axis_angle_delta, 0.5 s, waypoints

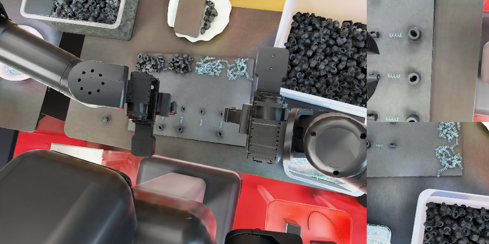R 271 -214 181, 20 2 -98, 6 -100 -1, 94. L 261 32 49, 4 1 -100, -8 100 0, 30. Camera 181 -170 850, 7 18 -98, 19 -97 -16

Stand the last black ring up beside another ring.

right position: 0.0 0.0 0.0; rotation: 0.15 0.96 0.21 0.1
left position: -6.1 18.6 -0.3; rotation: 0.10 -0.95 0.30 8.1; gripper: 3.0
